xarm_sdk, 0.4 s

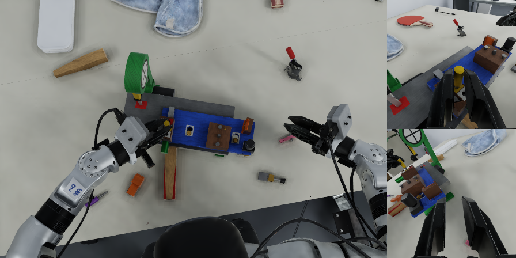R 260 -245 111, 68 71 -20, 61 -69 -38, 17. L 306 17 134, 39 -88 -26, -92 -40 0, 11. Camera 81 8 926, 25 -5 -97, -21 -98 0
right.set_servo_cartesian([259.9, -245.1, 110.9, -117.8, -64.3, -18.3])
right.set_gripper_position(175)
left.set_servo_cartesian([306.4, 17.4, 133.7, 180.0, -74.6, -66.4])
left.set_gripper_position(110)

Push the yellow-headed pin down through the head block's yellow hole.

right.set_servo_cartesian([260.0, -244.9, 111.1, -117.8, -64.4, -18.4])
right.set_gripper_position(184)
left.set_servo_cartesian([306.3, 17.6, 121.9, 179.8, -74.6, -66.3])
left.set_gripper_position(0)
